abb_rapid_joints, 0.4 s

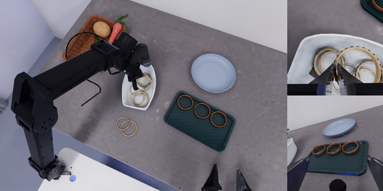R joints 6 0 0 -10 -10 17, 232 -249 138, 95 27 -18, 20 -93 -32, 88. L joints -11 118 92 -41 19 40, 458 146 92, 29 -40 -87, -83 -56 -1, 5. Camera 133 -7 784, 33 15 -93, 39 -92 0
T_ROB_R: MoveAbsJ [5.6,0.0,0.0,-9.7,-9.7,16.9], vmax, fine, tool0;
T_ROB_R: g_MoveTo 87.7;
T_ROB_L: MoveAbsJ [-11.1,118.0,92.5,-41.2,18.6,39.8], vmax, fine, tool0;
T_ROB_L: g_MoveTo 5.3;

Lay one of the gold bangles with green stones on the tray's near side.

T_ROB_R: g_MoveTo 87.8;
T_ROB_L: MoveAbsJ [-11.3,117.3,93.7,-43.3,19.0,39.0], vmax, fine, tool0;
T_ROB_L: g_MoveTo 0.0;
